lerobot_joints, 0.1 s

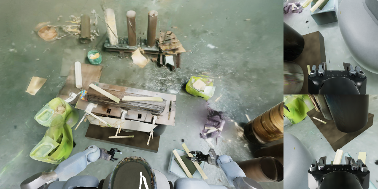R joints -58 21 -24 63 54 15 -50, 264 -400 329, 25 67 -70, 73 -61 -32, 55. L joints 59 -28 20 -106 19 2 35, 245 168 343, 11 -48 -87, -92 29 -27, 56. Camera 31 -25 1736, 49 1 -87, 2 -100 0
{"right_j1.pos": -58.4, "right_j2.pos": 21.2, "right_j3.pos": -23.6, "right_j4.pos": 63.4, "right_j5.pos": 53.6, "right_j6.pos": 15.4, "right_j7.pos": -50.1, "right_grip.pos": 54, "left_j1.pos": 59.4, "left_j2.pos": -28.0, "left_j3.pos": 19.9, "left_j4.pos": -105.6, "left_j5.pos": 18.6, "left_j6.pos": 2.1, "left_j7.pos": 35.1, "left_grip.pos": 54}

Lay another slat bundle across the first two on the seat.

{"right_j1.pos": -55.1, "right_j2.pos": 22.3, "right_j3.pos": -18.4, "right_j4.pos": 64.4, "right_j5.pos": 52.8, "right_j6.pos": 10.3, "right_j7.pos": -61.3, "right_grip.pos": 55, "left_j1.pos": 59.4, "left_j2.pos": -28.0, "left_j3.pos": 19.9, "left_j4.pos": -105.6, "left_j5.pos": 18.6, "left_j6.pos": 2.1, "left_j7.pos": 35.1, "left_grip.pos": 54}
